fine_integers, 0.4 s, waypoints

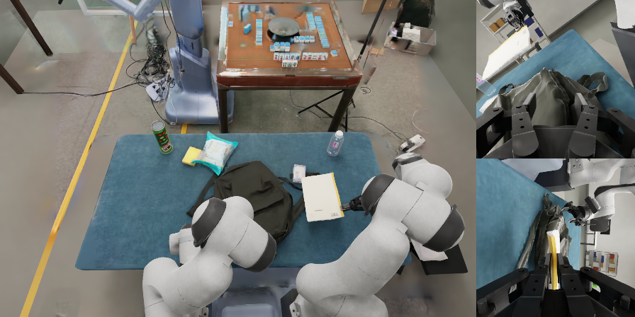R 342 -408 171, -10 92 -39, -2 39 92, 7. L 259 -17 72, 12 -96 -26, -83 5 -56, 49. Camera -80 41 1226, 54 -1 -84, -3 -100 0
34248,-40848,17107,1073,-25587,-16943,671,25940,-1652,7169,11158,-18613,15139,4910

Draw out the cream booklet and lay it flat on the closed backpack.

35717,-33345,15918,734,-25442,-17421,0,27459,3474,9947,10675,-17692,13017,4909
